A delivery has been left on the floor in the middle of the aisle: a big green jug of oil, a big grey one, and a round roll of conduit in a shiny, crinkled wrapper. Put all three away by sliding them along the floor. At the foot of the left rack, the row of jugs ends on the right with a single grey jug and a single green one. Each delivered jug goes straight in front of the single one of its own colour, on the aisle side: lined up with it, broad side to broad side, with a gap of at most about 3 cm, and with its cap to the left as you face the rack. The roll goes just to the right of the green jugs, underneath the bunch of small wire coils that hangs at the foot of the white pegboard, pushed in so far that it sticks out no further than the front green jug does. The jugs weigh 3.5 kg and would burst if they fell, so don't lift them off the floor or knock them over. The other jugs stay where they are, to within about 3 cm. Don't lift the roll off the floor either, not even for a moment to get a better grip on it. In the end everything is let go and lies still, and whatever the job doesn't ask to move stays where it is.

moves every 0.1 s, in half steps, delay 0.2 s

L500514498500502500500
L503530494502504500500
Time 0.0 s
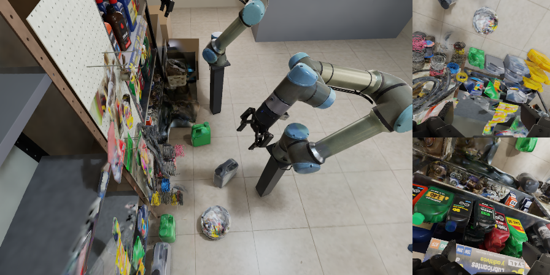C555 R434674612455587480541500409088 L539672367453586482537501407087

L505568486504510498500
L508596481506514499500
L508628477508518499500
L510636475508520499500
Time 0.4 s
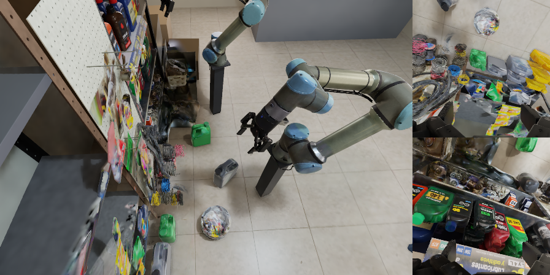C555 R434674612455587480541500409088 L539685365453587488531504405087

L510644473508522497500
L510644473508522497500
L510644473508520497500
L510644473508520497500
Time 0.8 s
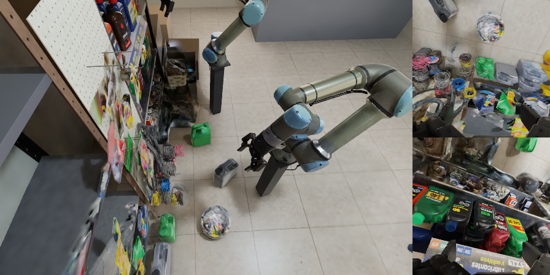C555 R434674612455587480541500409088 L541708361453588498519508402087

L510644473506522497500
L510644473508522497500
L512642475508522497500
L512644473508520495500
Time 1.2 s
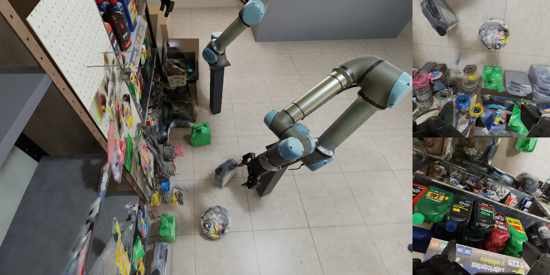C555 R434674612455587480541500409088 L543735356455589508506512401087

L512644473507522495500
L510644473507522495500
L512644475507522495500
L512642475507520495500
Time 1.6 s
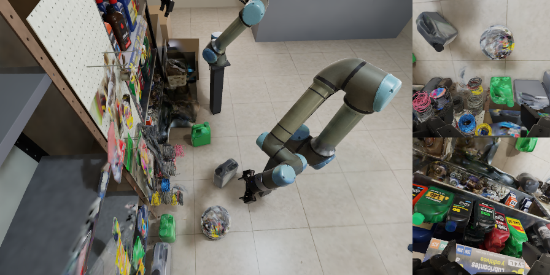C555 R434674612455587480541500409088 L545761351460590519493517402087

L510642473507520495500
L511642471507522495500
L510644473507522495500
L510644473507522495500
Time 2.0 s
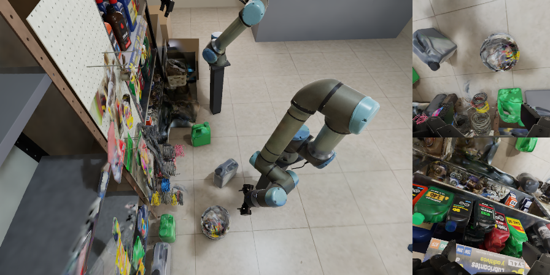C555 R434674612455587480541500409088 L547787347466590528480522404087

L510644473507522495500
L513644471507522495500
L512644473505522494500
L512644473505522492500
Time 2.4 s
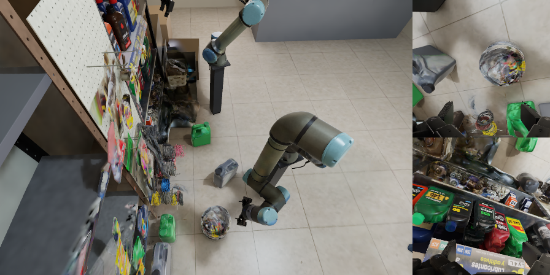C555 R434674612455587480541500409088 L549817341475590536466527410087

L510644473505522492500
L513644471505522492500
L512644473505522492500
L514644473505522492500
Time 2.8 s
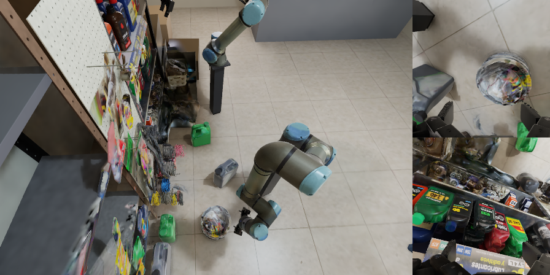C555 R434674612455587480541500409088 L551840337484590541457531415087

L512640473505522492500
L514634475503520492500
L510612479503518494500
L509592485502514496500
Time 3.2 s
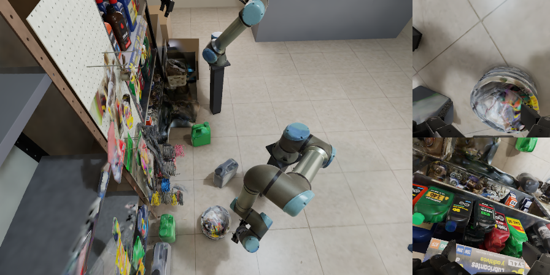C555 R434674612455587480541500409088 L553866332494589545447536423087

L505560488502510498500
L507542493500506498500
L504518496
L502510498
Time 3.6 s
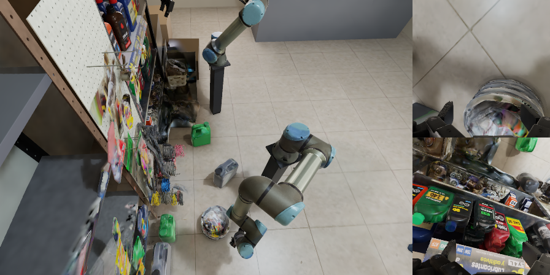C555 R434674612455587480541500409088 L554879329499589546442537427087

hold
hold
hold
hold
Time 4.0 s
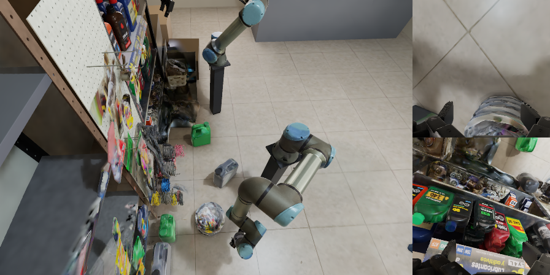C555 R434674612455587480541500409088 L554880329499589546442537428087

L494514503
L485528509
L468564519500498500500
L458590526
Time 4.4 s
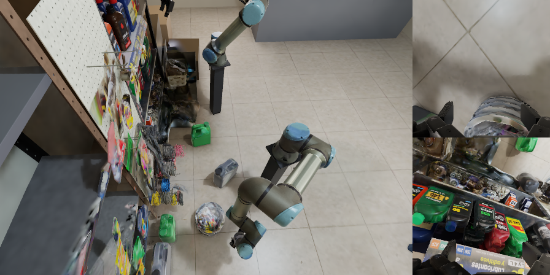C555 R434674612455587480541500409088 L552883330499589546442537428087

L453616532500496500500
L455624530
L455616532
L453604534
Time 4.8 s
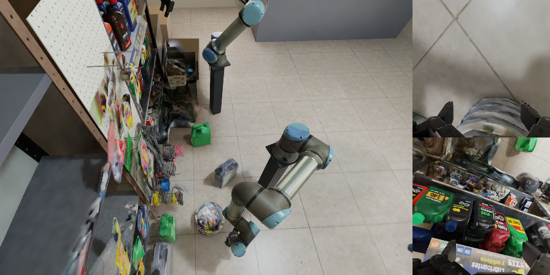C555 R434674612455587480541500409088 L545901335498589546443537426087

L448566540
L446538541
L452510538
L461504531
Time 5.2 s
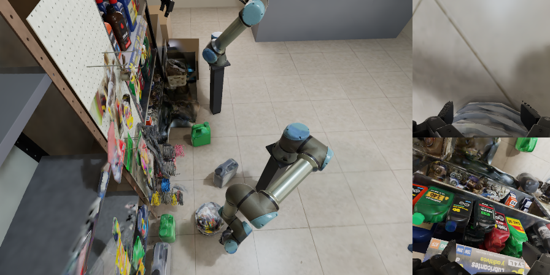C555 R434674612455587480541500409088 L536915341499589546443537426087

L466500525
L464500525
L455500530
L451498536
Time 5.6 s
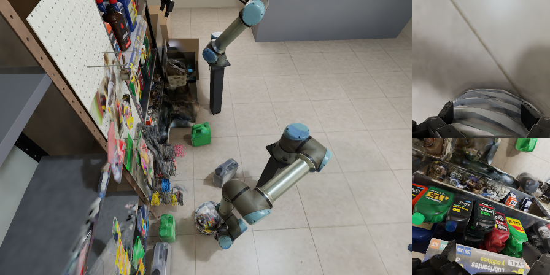C555 R434674612455587480541500409088 L530916346499589546444537426087

L446498541502498504500
L446498543
L444500545504496504500
L444500547504494504500
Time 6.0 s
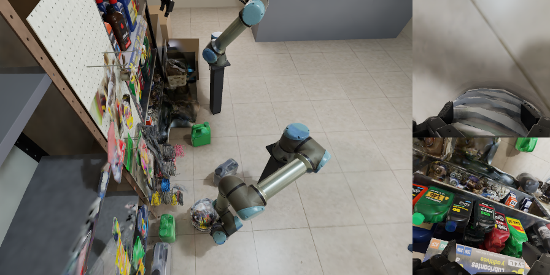C555 R434674612455587480541500409088 L519915354497588547444537426087

L446500547503490506500
L446500547503490506500
L446498547503488506500
L446498547505488507500
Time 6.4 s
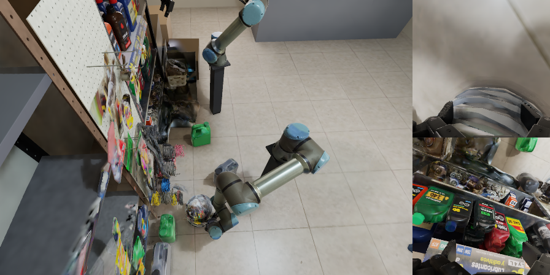C555 R434674612455587480541500409088 L511916361492587548446537424087

L448498548505486507500
L448500548505484507500
L446500547503482506500
L446498547505482508500
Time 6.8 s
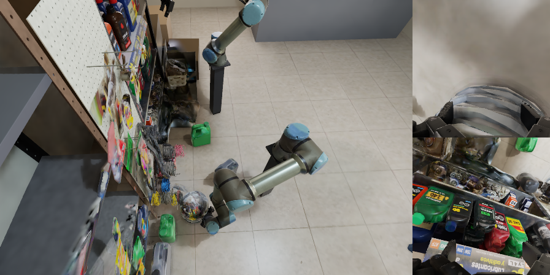C555 R434674612455587480541500409088 L502915370484585550452537421087

L444498545505482508500
L444498545505480508500
L442498543503478508500
L442498541503478510500
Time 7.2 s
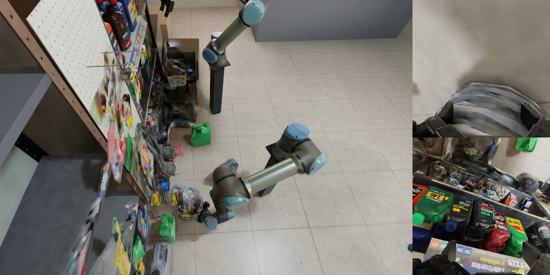C555 R434674612455587480541500409088 L492915378474583549460537416087

L442498539505480510500
L440500539505480510500
L439498537505480512500
L437498535503480512500
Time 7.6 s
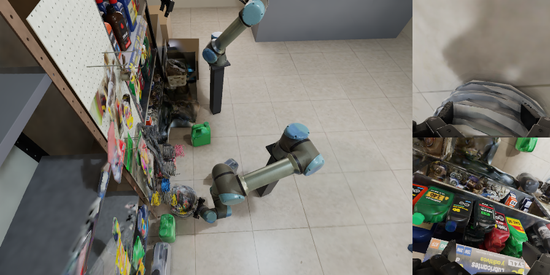C555 R434674612455587480541500409088 L481915385463580547469537413087

L439498531503480512500
L439498531503480510500
L444498525503484510500
L446498521503488510500
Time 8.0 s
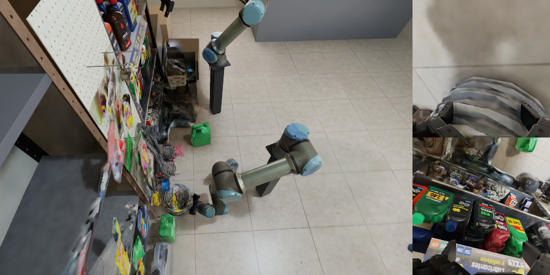C555 R434674612455587480541500409088 L470915391451576543478537410087

L453498514501492510500
L457498512501494510500
L463498507501496508500
L469500507501498506500
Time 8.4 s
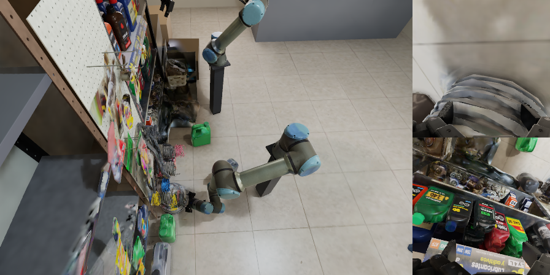C555 R434674612455587480541500409088 L461915394444572540482537409087

L484498505
L494498503
hold
L496498500
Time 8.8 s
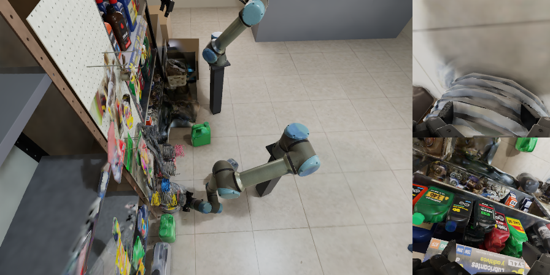C555 R434674612455587480541500409088 L458915395442570540482537409087

L496498500
L496498500
hold
hold
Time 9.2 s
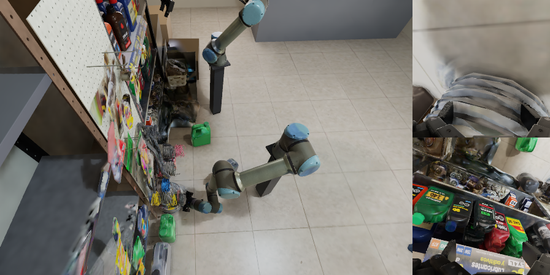C555 R434674612455587480541500409088 L458915394441570540482537409087

L512492497502502498500
L527484494502504496500
L562462485507508489500
L586444482508510483500
L608420487508510479500
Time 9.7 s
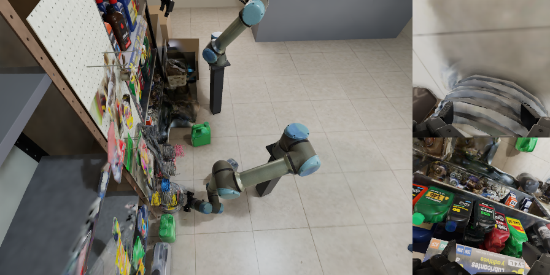C555 R434674612455587480541500409088 L463913394444571543480539410087

L611410498504508476500
L605396517498500476500
L594390528494496475500
L580390551488486479490
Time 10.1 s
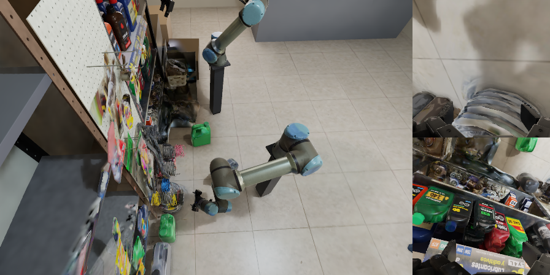C555 R434674612455587480541500409088 L483897393458577548483545413087

L571390562484482478490
L563396580480474478483
L559398586478470478492
L562408596478466480486
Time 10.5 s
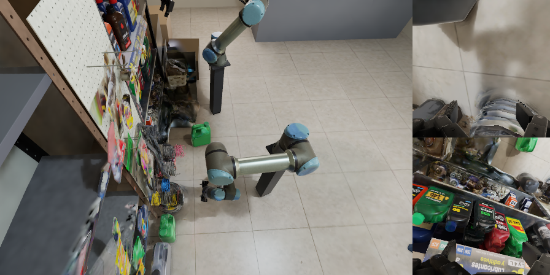C555 R434674612455587480541500409088 L497876404465586536498538408077

L563412600476466480493
L573426603478464478487
L579432603478464478493
L591448602480466480487
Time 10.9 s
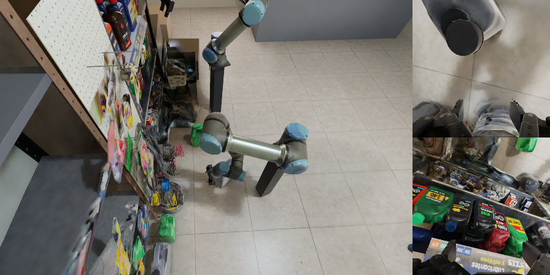C555 R434674612455587480541500409088 L509860422472595516523523405063

L597456603481468482493
L608472598485472485492
L612482594487474485500
L618494591491478489500
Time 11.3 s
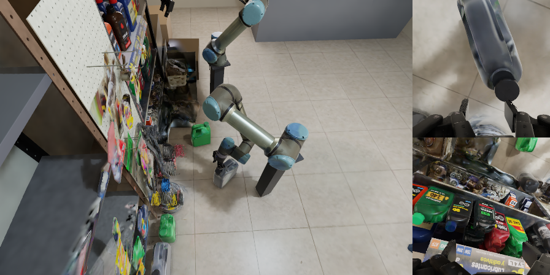C555 R434674612455587480541500409088 L526852441482598500545508411050

L616502591493478491500
L621512587494482495500
L621520583494484495500
L620526579496488498500
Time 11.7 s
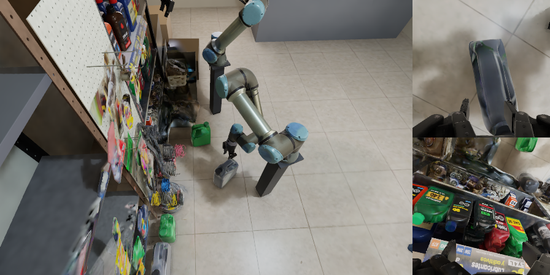C555 R434674612455587480541500409088 L548851458489599493557500418049

L612530576498490500500
L593528562500492502500
L578526553500494502500
L549518534
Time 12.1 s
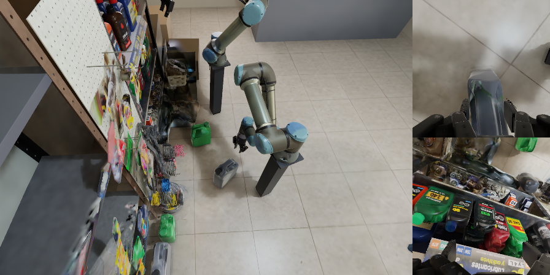C555 R434674612455587480541500409088 L569856473490599490562499422049

L534514523
L513506507
L506504503
hold
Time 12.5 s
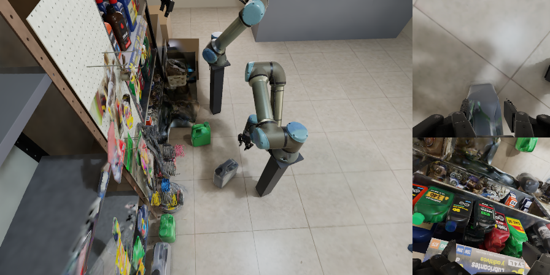C555 R434674612455587480541500409088 L576859478490599490563499423049

hold
L500518496
L500532496
L500572496
L502600498498500502500
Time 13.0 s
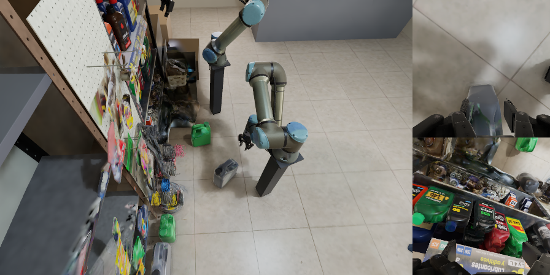C555 R434674612455587480541500409088 L576861477490599490563499423049

L501628494
L499632494
L489628487
L483618482
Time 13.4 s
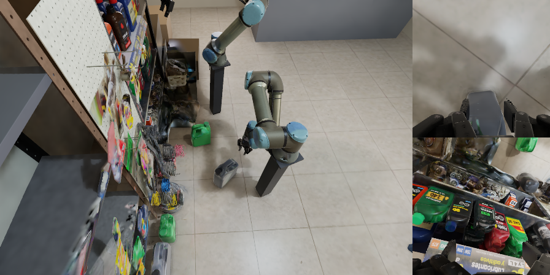C555 R434674612455587480541500409088 L576882477489599489563499423049

L468584471
L457560462
L457526464
L463514469
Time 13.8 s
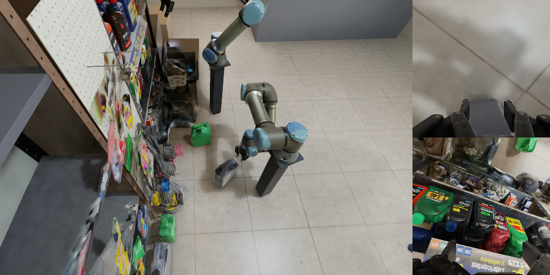C555 R434674612455587480541500409088 L571899473489599489563499423049

L474502478
L476502480
L477500486498496500500
L473500486498494500500
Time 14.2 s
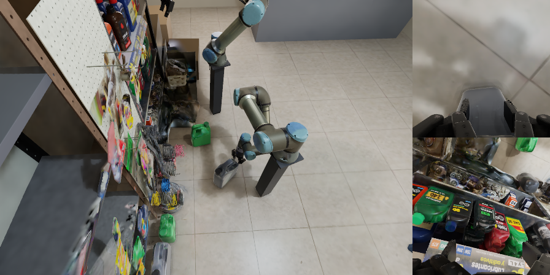C555 R434674612455587480541500409088 L566901468489599489563499423049

L465500483498490500500
L460500480500490500500
L450500475500488500500
L448500473500488500500
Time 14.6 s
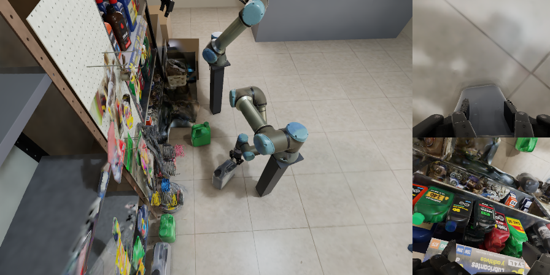C555 R434674612455587480541500409088 L560901465490599488567498426049

L444500471500486502500
L446500471500486502500
L447500469500486502500
L447500467500486500500
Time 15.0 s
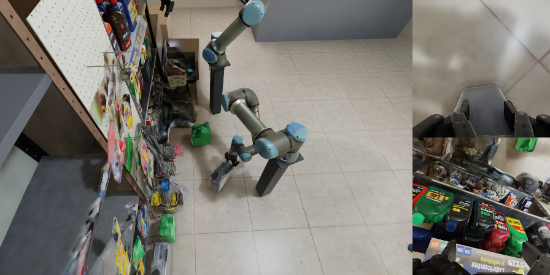C555 R434674612455587480541500409088 L551901461491599488573498432049

L449500467500486500500
L449500465500486500500
L451500466500486500500
L449500463500484500500
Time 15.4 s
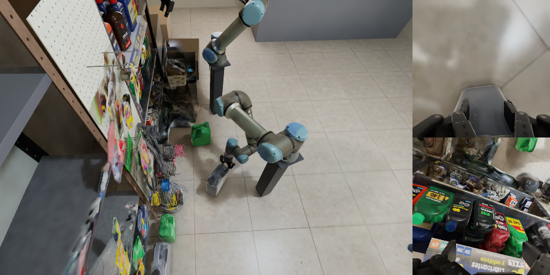C555 R434674612455587480541500409088 L542901455492599487579498438049

L451500464500484500500
L451500462500486502500
L455500460500486502500
L456500458500486502500
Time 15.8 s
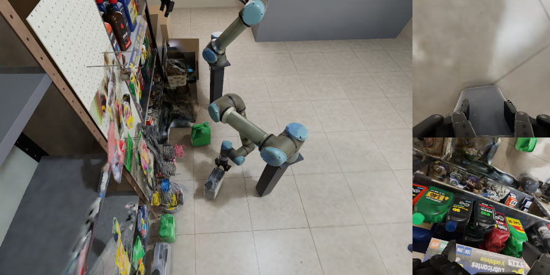C555 R434674612455587480541500409088 L533901448494599487584498446049

L456498458500486500500
L456498456500486500500
L456498456500486500500
L458500456500484500500
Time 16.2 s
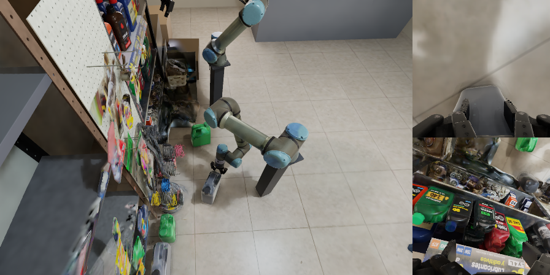C555 R434674612455587480541500409088 L525901441495599487589499454049

L458500454500486500500
L460500454500486500500
L460500450500486502500
L462500452500484502500
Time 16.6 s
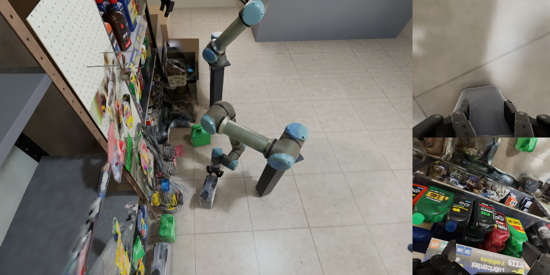C555 R434674612455587480541500409088 L518901433496599487593498462049

L462500450498486500500
L464498451498486500500
L472498457500490500500
L479498466500490502500
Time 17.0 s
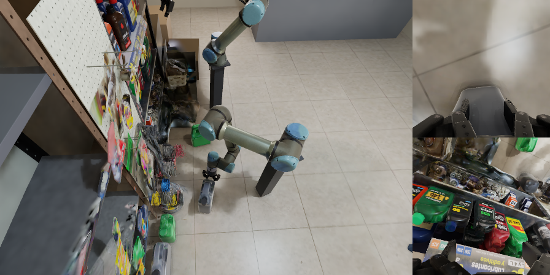C555 R434674612455587480541500409088 L512901425497599486596498471049

L489500483
L495500492
hold
hold
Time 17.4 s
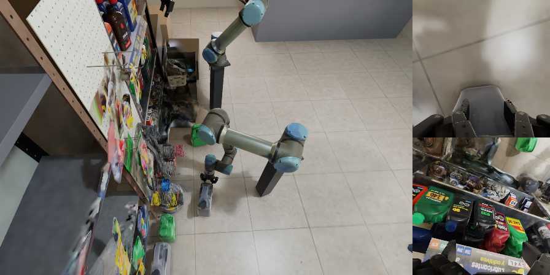C555 R434674612455587480541500409088 L509901421497599486597499475049

hold
L495500493
L493500487500498500500
L488500477500494500500
L483498470500492500500
L475498460500490500500
L472498451500488500500
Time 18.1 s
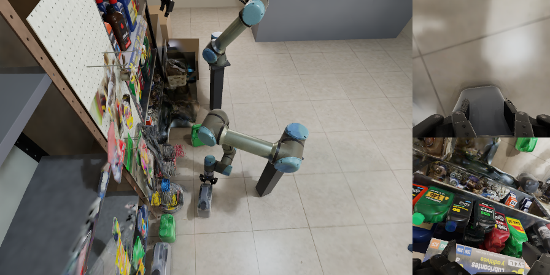C555 R434674612455587480541500409088 L507901418498599486597499477049

L471498445500486500500
L473498445500486500500
L475498444500486500500
L475498444500486500500
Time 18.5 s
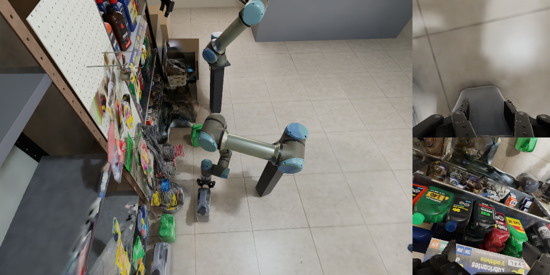C555 R434674612455587480541500409088 L502901409499599486599499485049

L477500442498484500500
L477500444498486500500
L479500442500486500500
L479498440500486500500
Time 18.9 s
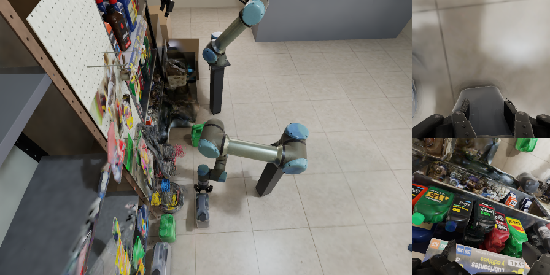C555 R434674612455587480541500409088 L498901399501599486600499495049

L481498440500486500500
L483498440500486500500
L485500438500488500500
L487500439500488500500
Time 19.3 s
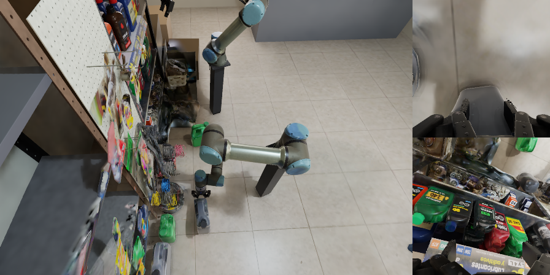C555 R434674612455587480541500409088 L495901388502599486600499503049

L489500439500488500500
L491500439500488500500
L493498439500490500500
L496498437498490500500
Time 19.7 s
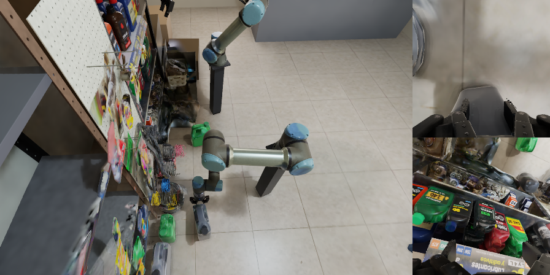C555 R434674612455587480541500409088 L493901378503599487599498511049

L500498436498492500500
L500500436498492500500
L501500438500492500500
L501500438500492500500
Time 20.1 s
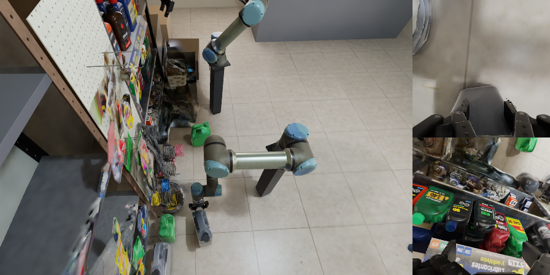C555 R434674612455587480541500409088 L492901367504599486599499516049

L505500438500494500500
L507502438500494500500
L509502439
L511502439500494500500
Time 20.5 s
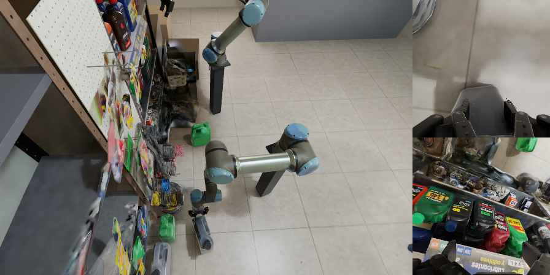C555 R434674612455587480541500409088 L492900356504599487598499521049

L514502437
L513502439
L515502439
L517502439
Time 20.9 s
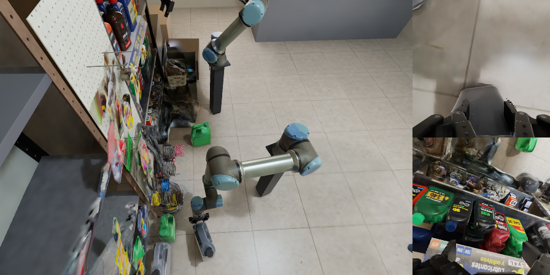C555 R434674612455587480541500409088 L494900345504599487597499523049

L519502439
L519502439
L516502453
L515504463498502500500
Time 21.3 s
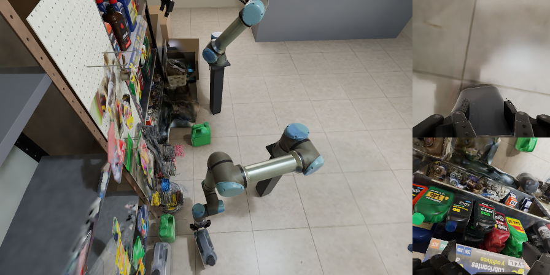C555 R434674612455587480541500409088 L497900334504599487597499523049

L510504481
L507502489
hold
hold
